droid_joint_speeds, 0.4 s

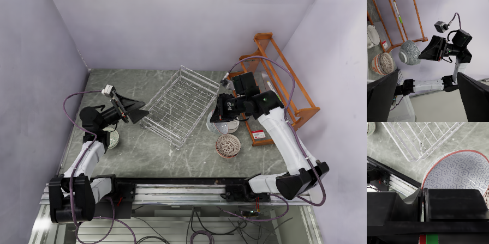R joints 25 76 87 -65 -19 22, 237 -120 280, 36 53 -77, 26 -85 -47, 3. L joints 4 61 29 46 61 -90, 261 157 310, 53 -84 14, -24 1 97, 91. Camera -189 29 957, 52 -4 -86, 0 -100 4

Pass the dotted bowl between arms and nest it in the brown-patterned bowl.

[0.34, -0.08, -0.10, -0.25, 0.70, -0.15, 1.00, 0.00, -0.02, 0.02, -0.06, 0.01, 0.03, 0.00]
